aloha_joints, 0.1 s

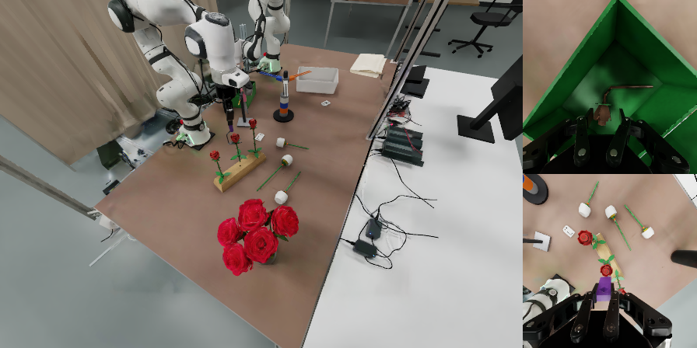R joints -8 -26 -4 -133 -6 104 -55, 393 -626 365, -5 -7 -100, 72 -69 1, 29. L joints -59 20 -34 -134 22 149 -74, -27 17 58, -1 0 -100, -57 -82 0, 57. Camera 871 -1132 882, -33 50 -80, 86 50 -5
[-1.028, 0.357, -0.588, -2.342, 0.388, 2.594, -1.287, 0.65, -0.137, -0.459, -0.064, -2.317, -0.098, 1.821, -0.959, 0.33]

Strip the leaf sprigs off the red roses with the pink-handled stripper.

[-0.931, 0.164, -0.705, -2.373, 0.182, 2.474, -1.122, 0.65, -0.137, -0.459, -0.064, -2.317, -0.098, 1.821, -0.959, 0.00]
